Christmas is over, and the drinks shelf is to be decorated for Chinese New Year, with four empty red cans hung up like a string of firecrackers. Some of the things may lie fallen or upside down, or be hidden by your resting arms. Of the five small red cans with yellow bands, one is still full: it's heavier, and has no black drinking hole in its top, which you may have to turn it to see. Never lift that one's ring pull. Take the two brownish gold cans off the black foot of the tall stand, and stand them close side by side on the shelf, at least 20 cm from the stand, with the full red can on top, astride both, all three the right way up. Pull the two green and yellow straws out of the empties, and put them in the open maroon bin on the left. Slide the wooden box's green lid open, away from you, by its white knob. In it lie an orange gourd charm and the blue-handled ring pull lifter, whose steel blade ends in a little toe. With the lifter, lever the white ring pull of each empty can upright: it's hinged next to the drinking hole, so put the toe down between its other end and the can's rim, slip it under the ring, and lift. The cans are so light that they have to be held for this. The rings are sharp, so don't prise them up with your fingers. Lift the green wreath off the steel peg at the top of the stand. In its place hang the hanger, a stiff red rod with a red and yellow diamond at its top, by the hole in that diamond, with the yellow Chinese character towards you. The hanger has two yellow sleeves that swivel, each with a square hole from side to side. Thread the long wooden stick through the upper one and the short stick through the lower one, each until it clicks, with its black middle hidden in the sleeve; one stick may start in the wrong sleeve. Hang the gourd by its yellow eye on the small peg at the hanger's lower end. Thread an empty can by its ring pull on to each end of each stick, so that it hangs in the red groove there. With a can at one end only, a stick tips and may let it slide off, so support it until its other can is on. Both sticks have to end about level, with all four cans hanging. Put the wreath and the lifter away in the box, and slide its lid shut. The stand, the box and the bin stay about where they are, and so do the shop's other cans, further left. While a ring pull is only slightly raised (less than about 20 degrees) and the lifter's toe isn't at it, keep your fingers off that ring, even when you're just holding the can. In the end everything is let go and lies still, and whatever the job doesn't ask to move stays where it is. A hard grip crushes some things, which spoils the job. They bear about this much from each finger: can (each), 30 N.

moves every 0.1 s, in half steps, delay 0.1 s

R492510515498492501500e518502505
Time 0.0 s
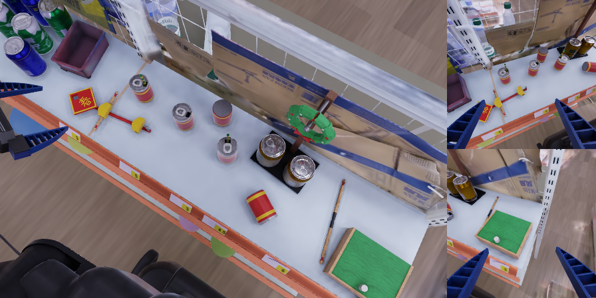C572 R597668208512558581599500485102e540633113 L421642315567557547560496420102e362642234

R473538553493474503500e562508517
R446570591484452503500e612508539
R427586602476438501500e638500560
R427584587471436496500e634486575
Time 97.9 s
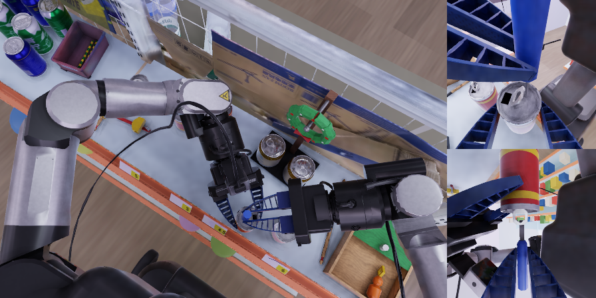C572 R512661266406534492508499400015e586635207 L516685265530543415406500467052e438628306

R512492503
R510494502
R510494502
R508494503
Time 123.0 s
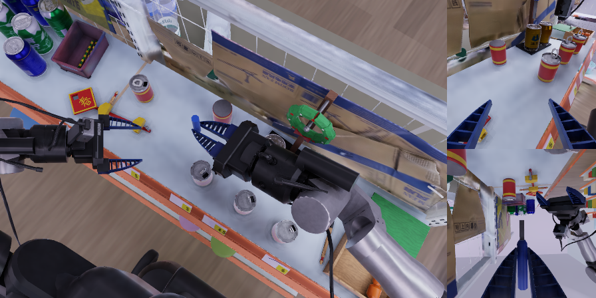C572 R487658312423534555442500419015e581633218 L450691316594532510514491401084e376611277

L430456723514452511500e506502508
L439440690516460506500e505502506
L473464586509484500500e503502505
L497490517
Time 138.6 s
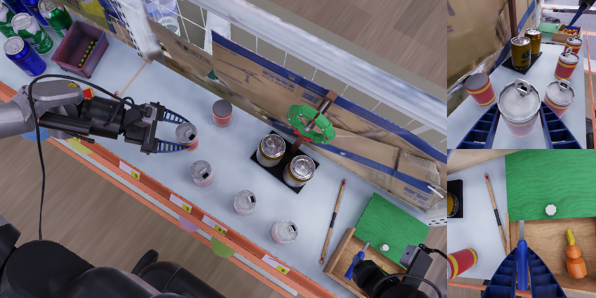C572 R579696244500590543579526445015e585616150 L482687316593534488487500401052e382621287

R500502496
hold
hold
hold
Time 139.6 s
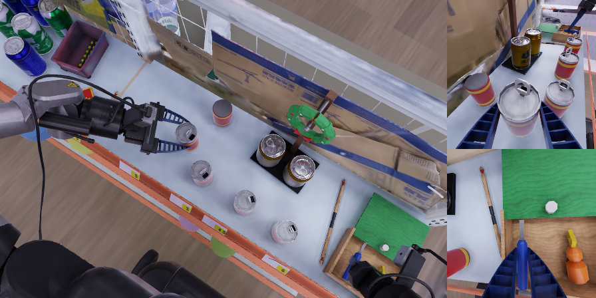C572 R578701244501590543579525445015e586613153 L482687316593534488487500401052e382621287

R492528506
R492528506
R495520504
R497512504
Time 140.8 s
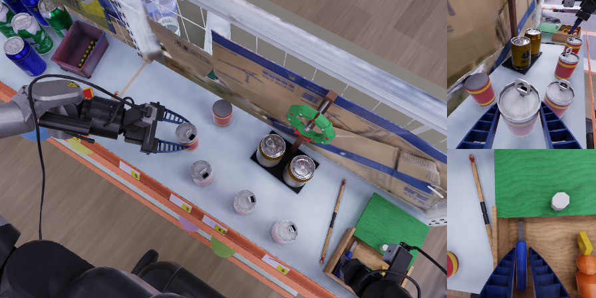C572 R577708245500590543580526445021e587623153 L482687316593534488487500401052e382621287

hold
R500490496
R499478494
R502468495
R501468493
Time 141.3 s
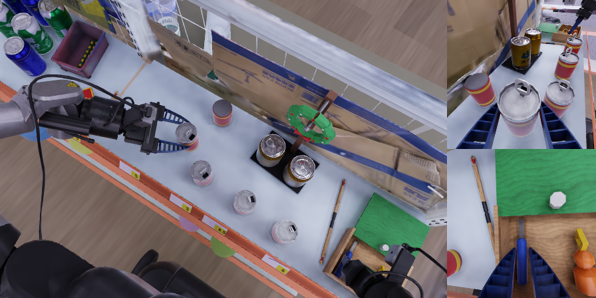C572 R577704244499591542579527445021e587618153 L482687316593534488487500401052e382621287

R502480495
R501482493
R497476495
R500472491e497532475
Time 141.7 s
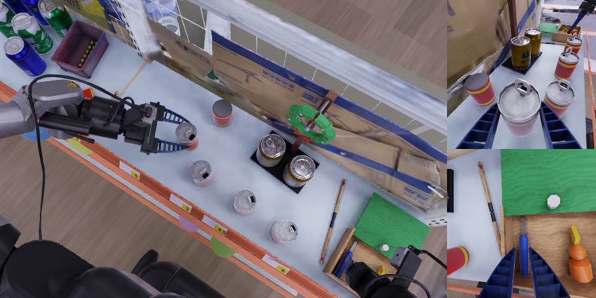C572 R577700243500591542580525445021e585612152 L482687316593534488487500401052e382621287

R497470495
R497478499
R498490501
hold
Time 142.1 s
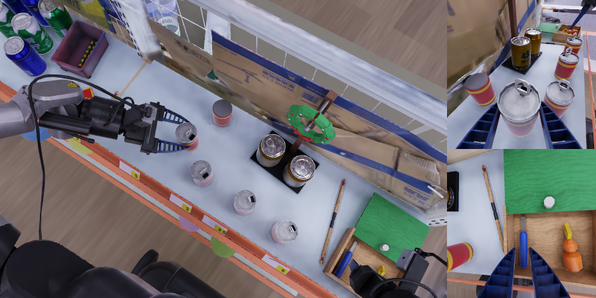C572 R577696242500591542579526445021e585616149 L482687316593534488487500401052e382621287

hold
hold
L488508497e499498498
L454524491498502501490e495496494
L415538486497504504490e490496489
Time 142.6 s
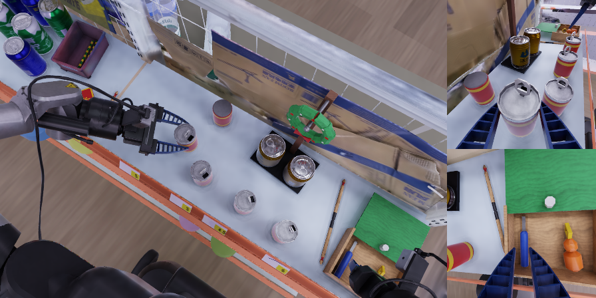C572 R577696242500591542579526445021e585616149 L479689315593533487486500401052e382621286

L392542484499504503490e489494487
L396534484e490494489
L429520490e494496492
L471506496e496500497
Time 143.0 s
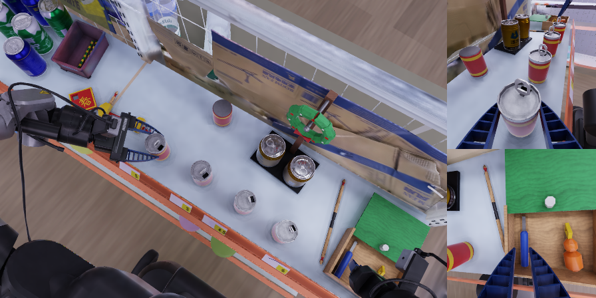C572 R577696242500591542579526445021e585616149 L460695312593535485484499401052e380620284

L496502500
hold
hold
hold
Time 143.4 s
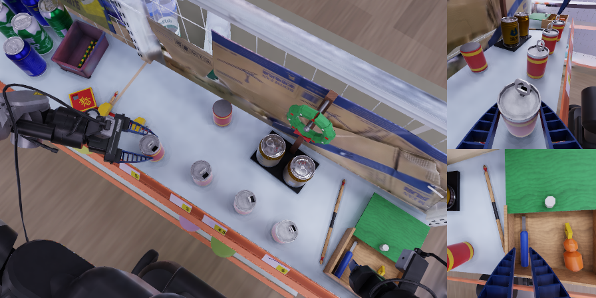C572 R577696242500591542579526445021e585616149 L459695312593535485484499401052e380620284

L500504500
L500506500
L500508500
L500508500
L500506500
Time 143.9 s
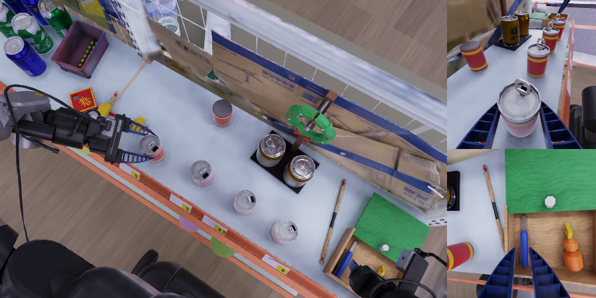C572 R577696242500591542579526445021e585616149 L459697312593535485484499401052e380621284

L500506500
L502506499
L501508497
L500508500
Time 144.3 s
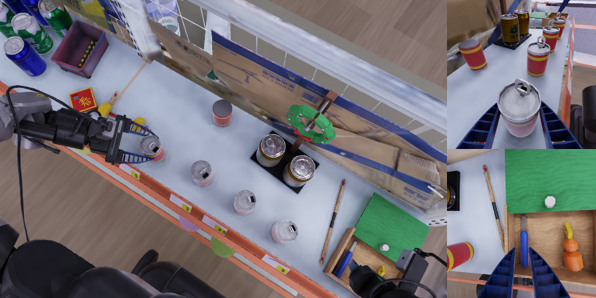C572 R577696242500591542579526445020e585616149 L459698312593534485484500401052e380622285

L500508500
L500508500
L499504498499500498534
L499502498499500498534
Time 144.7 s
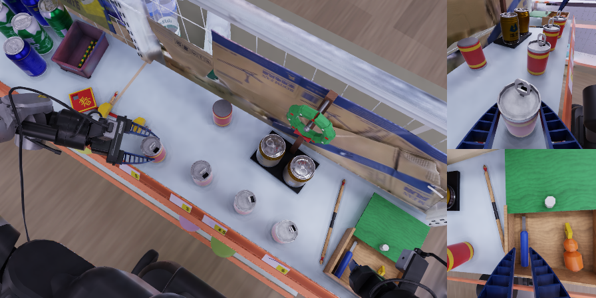C572 R577696242500591542579526445020e585616149 L459699312593534485484499401060e380622285

L500502500500500500524
L500502500500500500505
hold
hold
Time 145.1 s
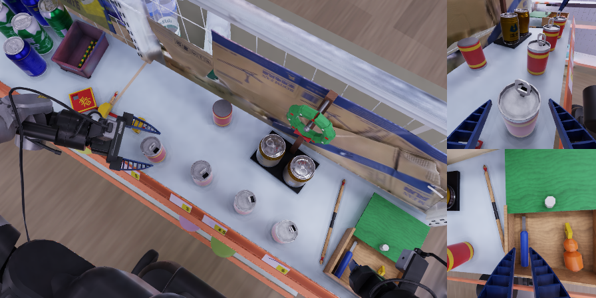C572 R577696242500591542579526445020e585616149 L459699312593534485484499401084e381622285

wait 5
L513488498500504500500e501496502
L544462490499510498500e505486502
L580426481501518497500e509474505
L598404473504524500500e510468502
L595398467509524500500e509468500
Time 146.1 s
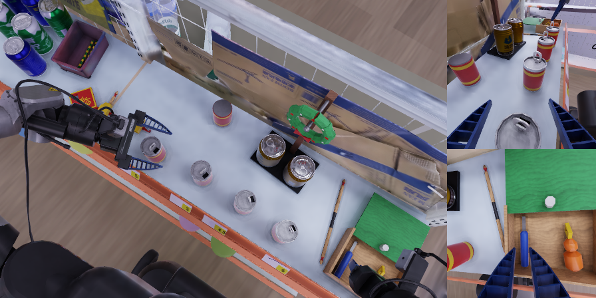C572 R577696242500591542579526445020e585616149 L472688308590534475474498403084e382619286

L577408467511520499500e505472497
L549438476509514500500e504482498
L520472490506506499500e501492497
L504492500
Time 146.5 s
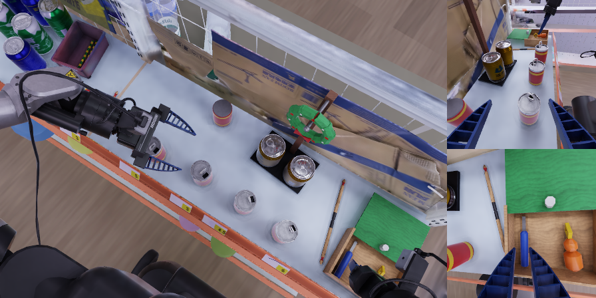C572 R577696242500591542579526445020e585616149 L483675303588536468464503407084e383615286

hold
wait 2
L509504505501500502500e505504506
L535518517498502505500e524518526
L569530529497504508500e551532551
